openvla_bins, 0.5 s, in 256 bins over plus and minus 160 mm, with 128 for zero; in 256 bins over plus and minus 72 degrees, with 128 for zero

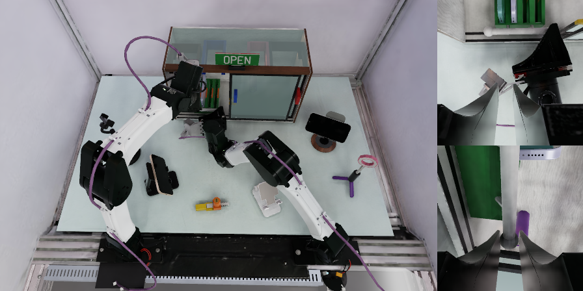R 6 -138 1127, -11 -77 63, -3 -63 -78, 19. L -88 -139 961, 7 -27 96, 100 3 -6, 16. Camera 955, -2 -51 -86

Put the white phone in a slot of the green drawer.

128 125 130 128 128 128 0 128 128 127 128 128 128 45
